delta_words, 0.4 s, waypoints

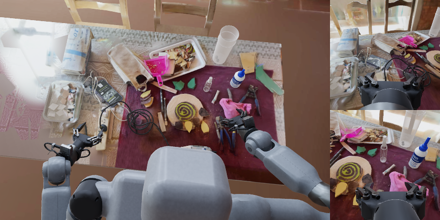R 332 1247 396, -18 75 64, 93 -8 36, 89. L -306 1187 309, 27 58 77, 95 -2 -32, 89. Camera 1380, 2 95 31, 100 -2 0

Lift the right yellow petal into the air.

R left 81 down 71 near 64 tipnear 11 ccw 1
